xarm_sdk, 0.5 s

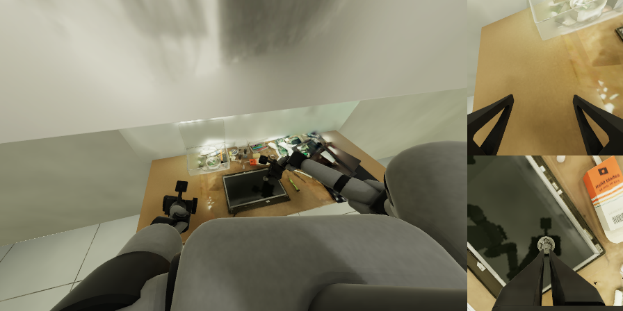R 490 -163 45, 15 31 -94, 90 -43 0, 8. L 344 280 79, 72 14 -68, -1 -98 -21, 89. Base. Camera 64 61 672, 69 -3 -73, -3 -100 2
right.set_servo_cartesian([489.5, -163.4, 45.1, -179.9, -20.2, 64.7])
right.set_gripper_position(72)
left.set_servo_cartesian([343.6, 279.5, 79.1, -162.6, -44.6, -13.1])
left.set_gripper_position(839)
base.move(0.0, 0.0, 0.0)

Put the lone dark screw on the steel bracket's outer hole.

right.set_servo_cartesian([489.2, -161.0, 31.9, -180.0, -20.3, 64.8])
right.set_gripper_position(75)
left.set_servo_cartesian([343.5, 279.5, 78.9, -162.6, -44.5, -13.1])
